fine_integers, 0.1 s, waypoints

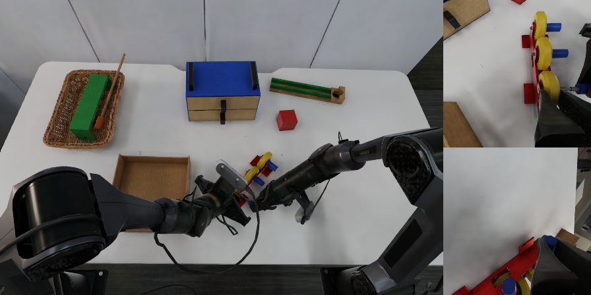R 192 -111 46, -23 63 -74, -57 53 62, 15. L 223 -48 61, 48 -46 -75, -68 -73 1, 18. Camera 0 10 733, 47 -4 -88, -2 -100 3
19213,-11112,4609,-10252,27448,11202,1547,22335,-4756,6062,25248,-9948,9500,1772

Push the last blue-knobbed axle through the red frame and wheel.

19620,-10820,4415,-10335,27571,11081,0,22356,-4739,6012,25117,-9946,9573,0
